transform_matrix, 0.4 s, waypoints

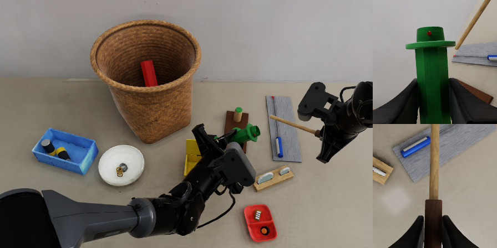R 411 -335 159, 37 -6 -93, 77 -55 34, 15. L 382 -123 176, 83 -53 -15, -47 -54 -70, 26. Camera -15 -27 723, 63 1 -78, 2 -100 0
right matrix: 0.524 0.766 0.373 0.411 0.837 -0.545 -0.056 -0.335 0.161 0.341 -0.926 0.159; gripper: 0.015
left matrix: -0.291 -0.471 0.833 0.382 -0.656 -0.535 -0.532 -0.123 0.697 -0.701 -0.153 0.176; gripper: 0.026

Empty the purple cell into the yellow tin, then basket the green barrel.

right matrix: 0.865 0.230 0.445 0.466 0.274 -0.961 -0.035 -0.320 0.420 0.152 -0.895 0.095; gripper: 0.000
left matrix: -0.159 -0.541 0.826 0.452 -0.504 -0.675 -0.539 -0.092 0.849 -0.502 -0.165 0.292; gripper: 0.000
